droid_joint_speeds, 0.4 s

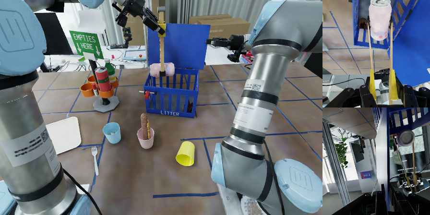R joints 61 -51 62 -8 -21 8, 675 -305 331, 15 99 2, -97 14 20, 13. L joints -101 -106 -75 -76 45 254, 579 -65 425, 2 -73 -68, 100 -1 3, 45. Camera -144 -25 651, 73 -3 -68, -6 -100 -2

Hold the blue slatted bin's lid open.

[0.00, 0.00, 0.00, 0.00, 0.00, 0.00, 0.85, 0.02, -0.03, 0.13, -0.15, 0.09, -0.69, 0.94]
